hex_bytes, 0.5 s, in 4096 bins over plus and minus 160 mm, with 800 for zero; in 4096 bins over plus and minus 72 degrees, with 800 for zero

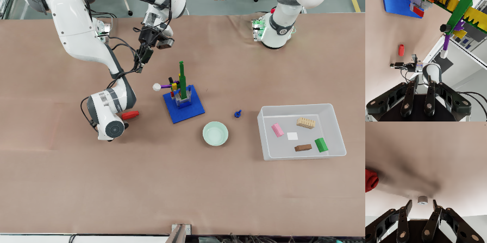R -454 1000 424, -50 71 50, -70 0 -71, 61. L -217 769 521, -34 33 -88, 57 -67 -47, 28. Camera 1022, -3 94 35, 100 4 0

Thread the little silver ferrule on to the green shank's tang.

81B7FC835800800800C2D800800800800800800AB6
